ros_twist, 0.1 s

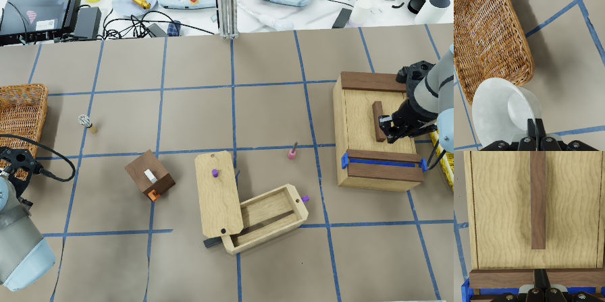R 495 -396 149, 0 0 -100, -13 -99 0, 2. L 377 539 175, 26 53 -81, -34 -73 -59, 4. Camera 174 -3 817, 41 3 -91, -3 -100 -4

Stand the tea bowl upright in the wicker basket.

right_twist: {linear: {x: 0.000, y: 0.000, z: 0.000}, angular: {x: 0.00, y: 0.00, z: 0.00}}
right_gripper: {position: 0.002}
left_twist: {linear: {x: 0.297, y: 0.173, z: -0.045}, angular: {x: 0.00, y: 0.00, z: -0.09}}
left_gripper: {position: 0.000}
